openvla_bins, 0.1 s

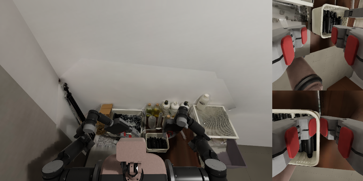R 272 413 1168, -9 69 72, 100 9 4, 15. L -14 366 1039, 58 55 60, 81 -39 -44, 61. Camera 1223, -2 -69 -73

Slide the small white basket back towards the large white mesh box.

128 127 128 128 128 128 76 128 128 128 128 128 128 159
